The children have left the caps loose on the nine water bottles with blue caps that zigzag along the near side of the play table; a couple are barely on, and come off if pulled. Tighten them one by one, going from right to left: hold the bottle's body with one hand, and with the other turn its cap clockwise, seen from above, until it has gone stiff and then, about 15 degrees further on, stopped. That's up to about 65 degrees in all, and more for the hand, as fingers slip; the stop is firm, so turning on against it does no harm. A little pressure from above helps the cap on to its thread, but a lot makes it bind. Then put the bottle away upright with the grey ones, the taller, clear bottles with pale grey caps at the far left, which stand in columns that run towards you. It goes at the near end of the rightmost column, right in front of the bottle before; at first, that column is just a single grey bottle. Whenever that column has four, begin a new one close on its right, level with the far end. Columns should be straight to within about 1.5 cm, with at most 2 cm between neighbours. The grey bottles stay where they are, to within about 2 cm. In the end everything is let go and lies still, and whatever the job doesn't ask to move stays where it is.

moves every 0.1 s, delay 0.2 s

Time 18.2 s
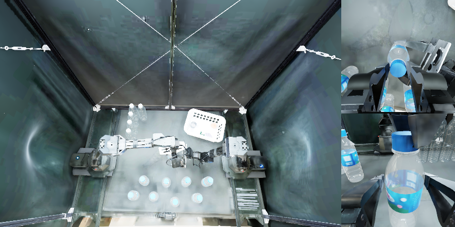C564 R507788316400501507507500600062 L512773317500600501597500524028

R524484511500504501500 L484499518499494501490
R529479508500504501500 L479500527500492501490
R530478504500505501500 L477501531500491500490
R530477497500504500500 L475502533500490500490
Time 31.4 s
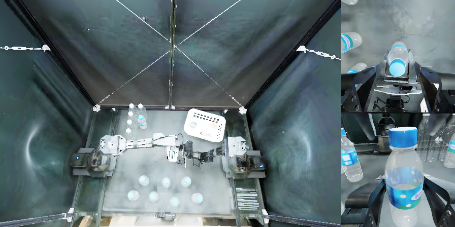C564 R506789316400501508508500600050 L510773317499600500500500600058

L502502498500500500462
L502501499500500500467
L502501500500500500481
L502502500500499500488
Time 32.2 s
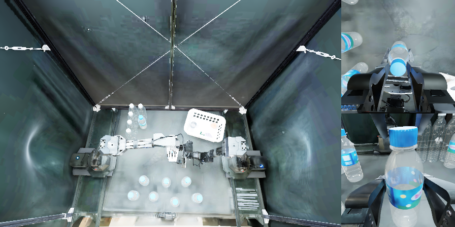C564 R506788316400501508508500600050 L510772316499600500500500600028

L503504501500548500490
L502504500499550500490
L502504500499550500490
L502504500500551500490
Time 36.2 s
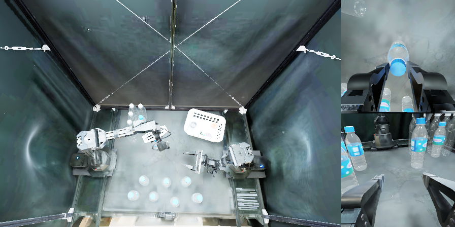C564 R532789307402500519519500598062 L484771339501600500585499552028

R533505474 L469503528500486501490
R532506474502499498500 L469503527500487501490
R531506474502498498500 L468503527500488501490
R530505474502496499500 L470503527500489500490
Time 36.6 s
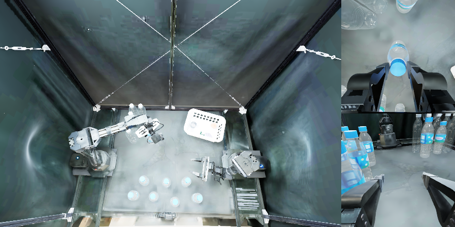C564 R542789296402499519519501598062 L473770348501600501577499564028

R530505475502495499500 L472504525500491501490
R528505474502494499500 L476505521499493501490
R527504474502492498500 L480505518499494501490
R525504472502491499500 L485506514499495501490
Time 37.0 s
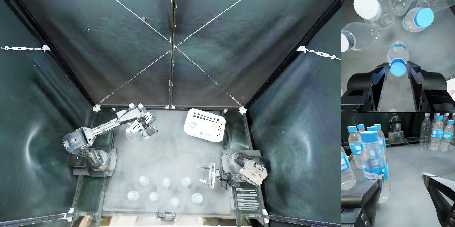C564 R552790285401499513513501599062 L463770356502600501569498572028

R524504472502490499500 L488507512499496501490
R521504471502490499500 L491510508
R519503469502489499500 L493511506
R515503470502490499500 L496512505
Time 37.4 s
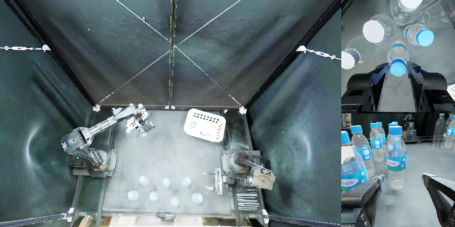C564 R560790274400499501501501600062 L459771360502600501566498575028

R512503472502490500500 L497512504
R507502483502494500500 L498510503
R504502485502495500500 L498511502
R502501485502494500500 L499511502
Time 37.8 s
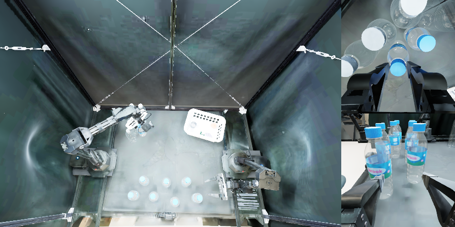C564 R564791265400500490490501599062 L458773361502600501566498575028

R502502488502495500500 L499509502
R501502490502496500500 L499507502
R500502489502496500500 L499507502
R500502492502497500500 L499506502
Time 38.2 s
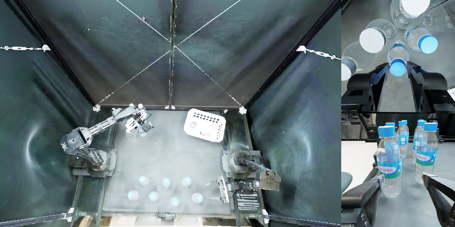C564 R564791260401499485485501599062 L457774361502600501566498575028

R499502495503497500500 L499506502
R498502495502498499500 L500505501
R498502497 L500504501
R499501497502499500500 L500502501
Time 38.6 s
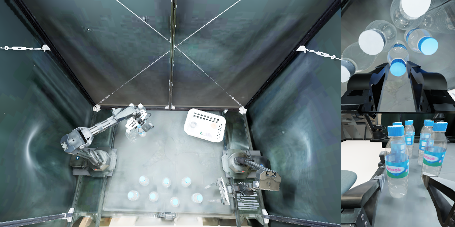C564 R564791257402500481481501598062 L457775362502600501565498576028

R498500496502498500500
R497501495
R496501495501498500500
R498501497
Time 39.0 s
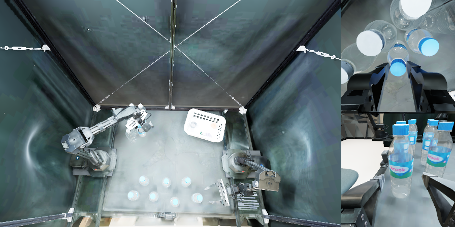C564 R564792255402500480480500598062 L457776362501600500565499576028

hold
hold
R500501502
R500501502
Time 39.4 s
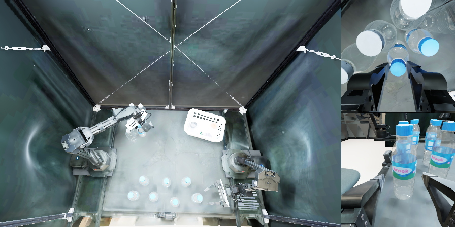C564 R563791254402500478478500598062 L457776362501600500565499576028

R500501503
R500501502
R500501502
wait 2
R492499501 L501500500501499500520
R485499501 L501500500501500500520
R474499499 L500500499500500500514
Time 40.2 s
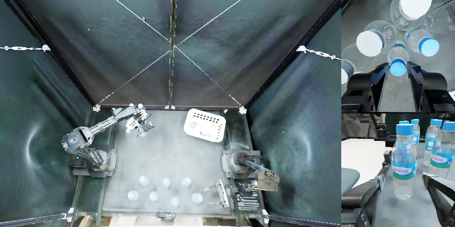C564 R562792253402500478478499598062 L457776362501600500565499576033

R468499496
R468498492 L501494499
R471497491 L501488499
R479498491 L503483498500499500500
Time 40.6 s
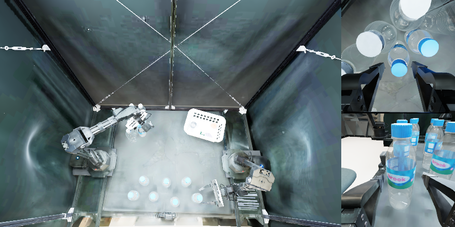C564 R552792254402501480479498598062 L457776362501600500565499576047

R483498492 L505480497
R490498494 L507480494501498499500
R494498495 L509480492501497499500
R497498495 L511483490501497499500
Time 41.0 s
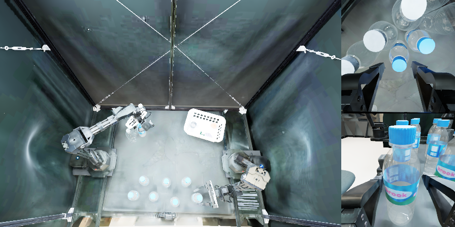C564 R547792252402501479479498598063 L457771361500600500563500577047

R498498496 L512484489501496499500
R499498496499500500466 L513489487501495499511
R499498496499500501466 L514493486501495499511
R499498498499500501478 L515496486500495499506
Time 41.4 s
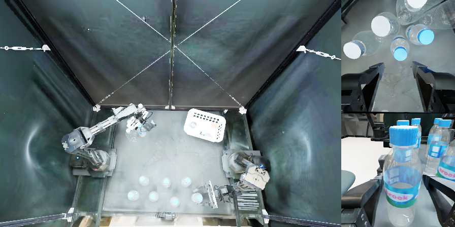C564 R546792252402501478478498598051 L461766358500600500558500581052

R500498499499500501479 L516497486500496500500
R500493498499500500479 L516497486500495500500
R500489499 L516497485500495499500
R501486505 L516497485501495499500
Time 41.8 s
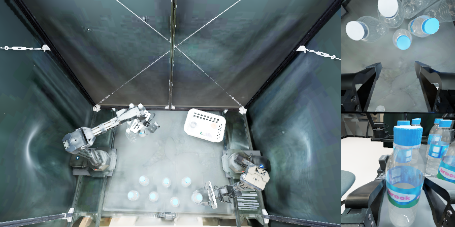C564 R546792252402501479479498598050 L466766353500600500553500585058

R503486510498501501490 L515498485500495499500
R506489522499504501490 L515498485500495499500
R508491531500506501490 L515497485500495499500
R508493538500508501490 L516497485500495499500
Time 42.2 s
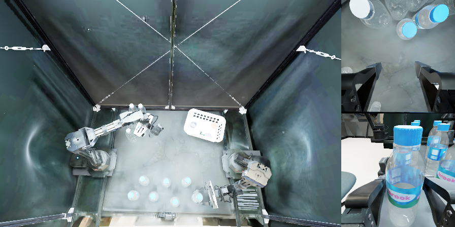C564 R547789254402502480480499598050 L470766348500600500546500589058

R508494542499509501490 L516497484501495499500
R507496544499510501490 L516497484501495499500
R506496545500510501490 L516497485500496499500
R504496545500510501490 L515497486500496500500
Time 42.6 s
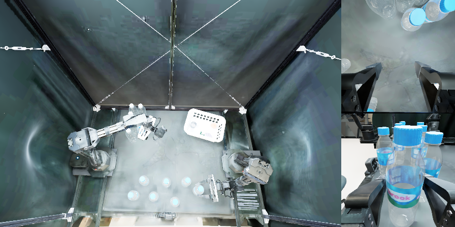C564 R549788266401501490490499599050 L475766343500600500540500592058

R502497546500510501490 L515497485500495500500
R497498545500510501490 L515496484501495499500
R493497543500509501490 L515496484501495498500
R487498539500507501490 L515496485500495499500
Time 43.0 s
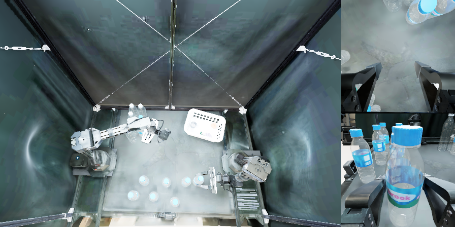C564 R548787281400501502502499600050 L480766338499600500533500594058

R483499537500505500490 L516497486500495499500
R477499532 L516497485501495499500
R473499528500500500490 L515496485501495499500
R469498523500497501490 L515496484500495499500
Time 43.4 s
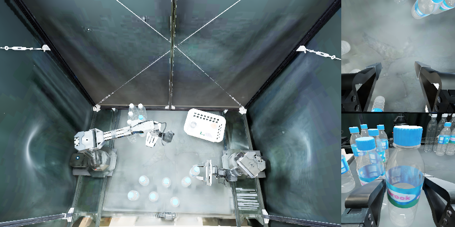C564 R542788293400501509509499600050 L484766334499600500526500597058

R467496519500496502490 L515496485500495499500
R465498517500495501490 L515496485501495499500
R464499516500495500490 L515496485501495498500
R463499514501495500490 L515496484501495499500
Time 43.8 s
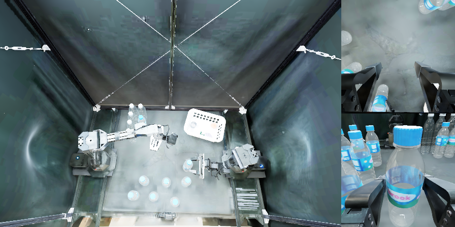C564 R530788301400501506506500600050 L489766329499600500519500598058

R463498515501496501490 L515495485500495498500
R464498512500497501490 L515496485500495499500
R465498512 L515495485500495498500
R470497509 L514495484501495499500
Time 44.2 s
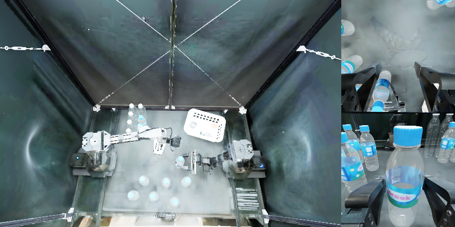C564 R518788306400502502502500600050 L494767324499600500512500599058

R474496507 L514495484501495499500
R480496507 L514495484500495499500
R482495506 L515495484500495498500
R486496505 L515497486501495498500
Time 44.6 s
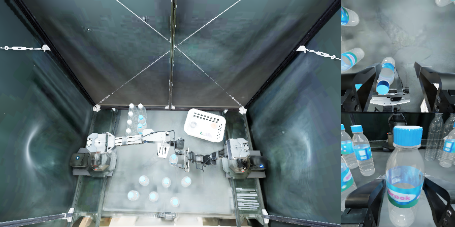C564 R509789309400502501501500600050 L499767319498600500505500600058

R488495504 L514498485501495498500
R489494503 L512500486500496499500
R489494504500501502490 L510501489500497499500
R492495503 L506499493
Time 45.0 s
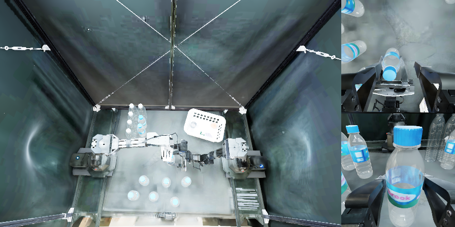C564 R505789309400503501501500600050 L503768314498600500498500600058

R493494504 L505498495
R492493504 L505499495501499497500
R493494504 L504498495
R495494503 L503500496
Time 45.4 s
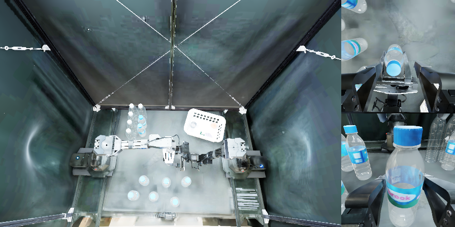C564 R503789310400503501501500600050 L505770313498600500496500600058

R497494502 L502502496
R498494501 L501505497500499500500
R498493501 L500506498
R497492501 L499504499
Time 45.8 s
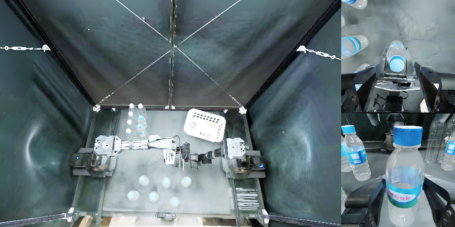C564 R502789310400503501501500600050 L506771312499600500496500600058

R498493501 L498501499
R499496501 L498499499
R500496501 L499498499
R499496501 L499498499
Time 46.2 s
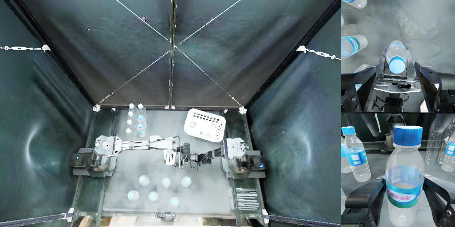C564 R502789310400502501501500600050 L506772312499600500495500600058

R499496501 L499498499
R500497501 L498498499
L499497499
R500497500 L500497499
L500496499
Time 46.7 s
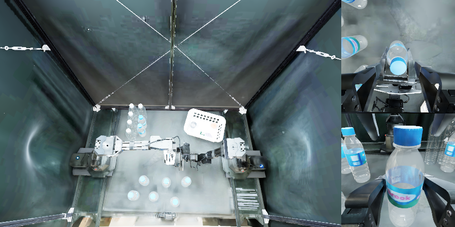C564 R501788311400502502502500600050 L506773312498600500495500600058

L499496500
L499496500
L500498500
hold
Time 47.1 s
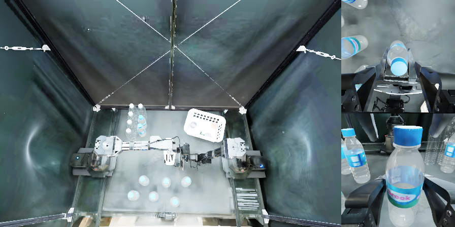C564 R501788311400501502502500600050 L506772312499600500495500600058

hold
hold
L500501502500500500490
L500500503500500500490
L500501502500500500462
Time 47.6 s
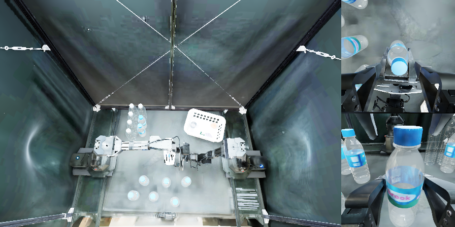C564 R501788311400501502502500600050 L506772312499600500495500600054

L500500501500500500467
L499501501500500500481
L499501501500500500488
L500501501500501500488
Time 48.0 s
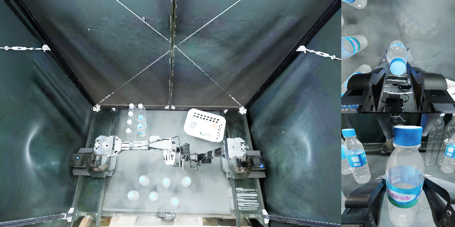C564 R501788310400501501501500600050 L506772312499600500495500600028

L501502502500500500488
L501502501500519500490
L501502502500538500490
L501502501500548500490
